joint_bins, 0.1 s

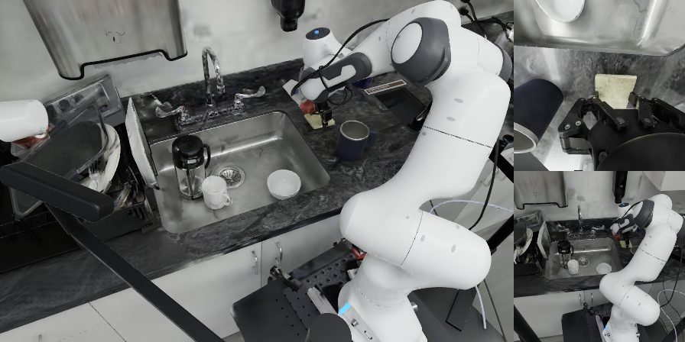R joints -58 37 39 -108 -45 133 101, 581 -263 172, -4 -19 -98, 100 -10 -2, 67. Camera -153 403 997, 57 -32 -75, -49 -87 0

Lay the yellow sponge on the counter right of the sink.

128 128 128 128 128 128 128 76
